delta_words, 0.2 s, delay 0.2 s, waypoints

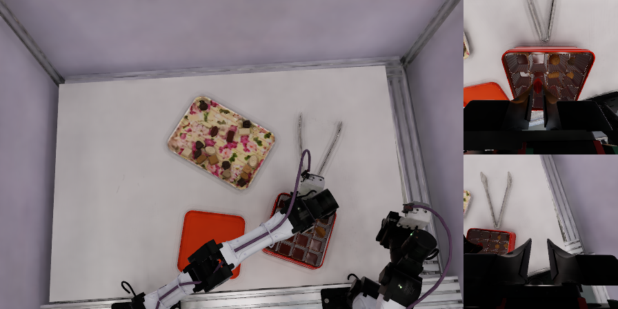R 434 1262 188, 18 58 79, 97 0 -23, 37. L 190 1374 215, 11 94 31, 94 0 -34, 20. Camera 1455, 0 96 29, 100 0 0

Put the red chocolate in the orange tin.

R right 0 tipaway 0 open 1 L right 4 down 21 near 1 tipnear 1 ccw 1 tipleft 1 open 4
